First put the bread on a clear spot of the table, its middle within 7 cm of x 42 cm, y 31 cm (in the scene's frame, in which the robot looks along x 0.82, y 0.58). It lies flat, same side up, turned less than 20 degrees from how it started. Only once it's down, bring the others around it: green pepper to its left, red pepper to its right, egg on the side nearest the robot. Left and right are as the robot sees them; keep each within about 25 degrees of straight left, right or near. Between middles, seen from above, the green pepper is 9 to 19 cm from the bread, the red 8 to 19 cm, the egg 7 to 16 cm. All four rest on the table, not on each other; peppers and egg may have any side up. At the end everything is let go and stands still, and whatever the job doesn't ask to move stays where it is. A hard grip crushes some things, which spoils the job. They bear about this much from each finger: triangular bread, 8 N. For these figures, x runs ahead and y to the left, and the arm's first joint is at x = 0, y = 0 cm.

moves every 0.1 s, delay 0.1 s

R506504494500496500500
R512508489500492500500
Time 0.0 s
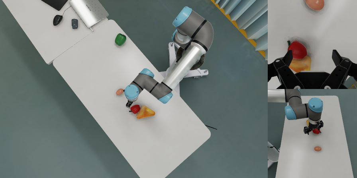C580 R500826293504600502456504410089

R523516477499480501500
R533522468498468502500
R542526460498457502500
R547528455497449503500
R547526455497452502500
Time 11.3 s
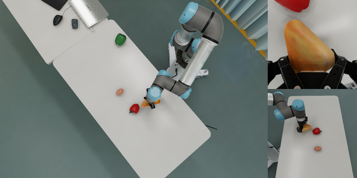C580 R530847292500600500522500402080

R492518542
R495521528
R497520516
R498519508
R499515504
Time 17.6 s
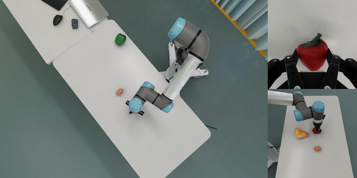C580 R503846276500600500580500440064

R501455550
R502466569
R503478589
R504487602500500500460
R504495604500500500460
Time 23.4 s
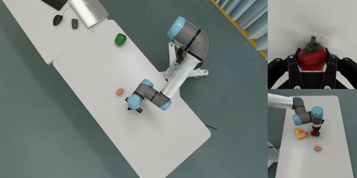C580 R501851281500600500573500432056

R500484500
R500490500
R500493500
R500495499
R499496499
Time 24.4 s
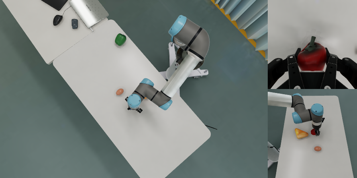C580 R501846281500600500573500432056

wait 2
R500491500
R500480500
R501467508
R501456515
R502459535
R502464552
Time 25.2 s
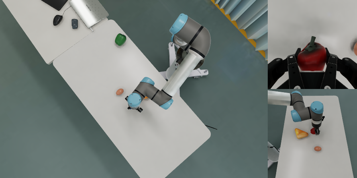C580 R501839282500600500573500432056

R504475574
R505485592
R506496596
R506503596
R506517582
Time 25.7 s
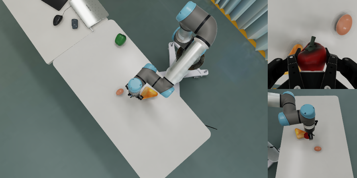C580 R502832301500600500573500432056

R505529569
R504541549
R503549532
R502546519
R501541510
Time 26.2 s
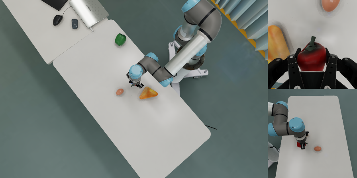C580 R503841323500600500573500432056

R501534505
R500528503
R500520502
R500513501
R500508501501501500528
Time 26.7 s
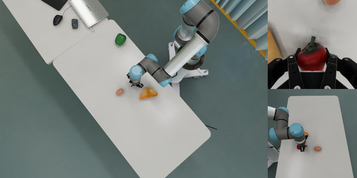C580 R503850325500600500573500432056

R500505501501501500528
R500503501501501500528
R500502500500500500528
R500500500500500500527
R500499499500500500512
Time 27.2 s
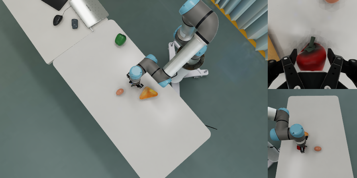C580 R503852325500600500573500431077

hold
hold
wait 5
R500490500
R500479501
R498463499
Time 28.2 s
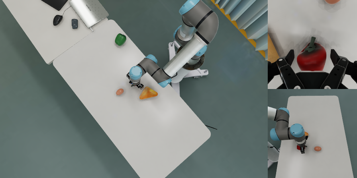C580 R503851325500600500573500432083

R495449498
R482448490500503500506
R470451483500507500506
R452465473500512500506
R438480465500516500506
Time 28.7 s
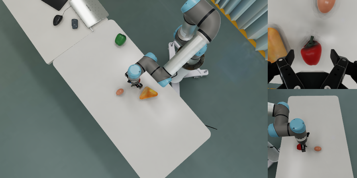C580 R501839323500600500572500431083

R436498464500516500500
R438512466500515500500
R453521474500512499500
R466526482500508499500
R479521490500505499500
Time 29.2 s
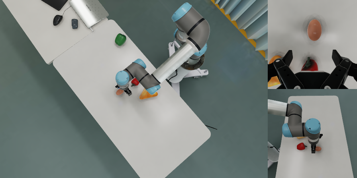C580 R482837312500600500560500420089

R488515495500503500500
R493509498
R497505499
R498503500
R499503501
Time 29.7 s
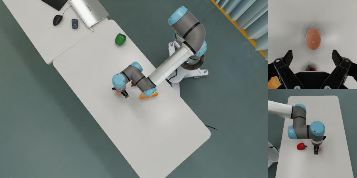C580 R479841310500600500558500418089

R499502501
hold
hold
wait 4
R494506496500500500483
R488513492500500500483
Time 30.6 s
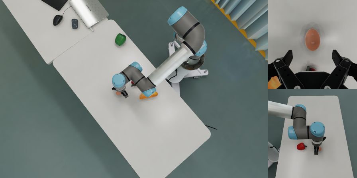C580 R478841310500600500557500418089

R488523492500500500483
R489530493
R493532495500500500492
R496532497
R498525499
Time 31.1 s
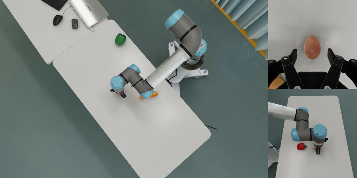C580 R475848308500600500557500418072

R499517499
R499510500500500500460
R500505500500500500460
R500502500500500500460
hold
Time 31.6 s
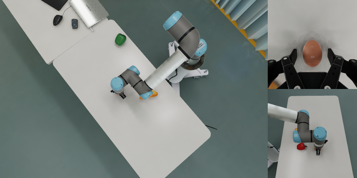C580 R475854308500600500557500418067

R500498500500500500460
R500498500500500500460
R500498500500500500460
R500498500500500500460
R500498500500500500460
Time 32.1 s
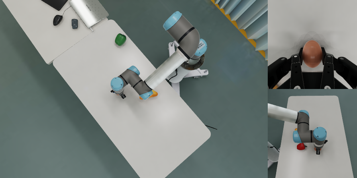C580 R475854308500600500557500418043

R500498499
R499498499
hold
hold
hold
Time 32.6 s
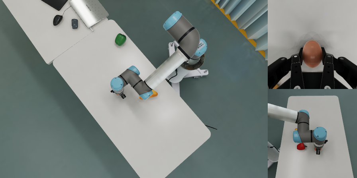C580 R475853308500600501557500418043

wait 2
R501490500
R501479500
R506463502
R510450503
R521446505
R531446507
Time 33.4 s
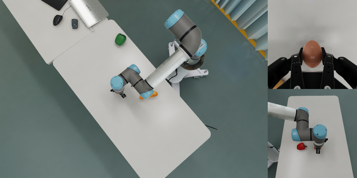C580 R476846309500600500557500418043

R546455510
R558464513
R574476518
R586485521
R599493524
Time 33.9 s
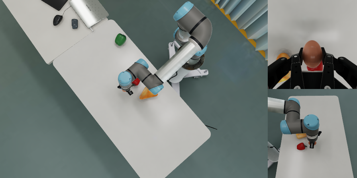C580 R487833311500600500557500418043

R607497526
R612500527
R614502528
R606507527
R598512525
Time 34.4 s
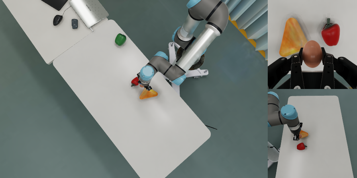C580 R521830319500600500557500418043

R579525521
R563537517
R542548512
R526555508
R515551505
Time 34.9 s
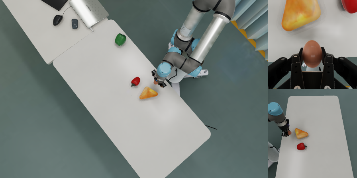C580 R543836325500600500557500418043

R508545503
R504536502
R503530501
R502521501
R501514500
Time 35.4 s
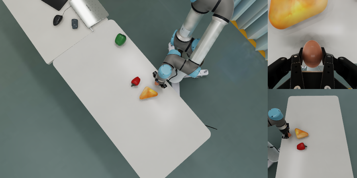C580 R547850326500600500557500418043

R501509500500500500522
R501505500500500500522
R501504501500500500522
R501503501500500500522
R501502501500500500521
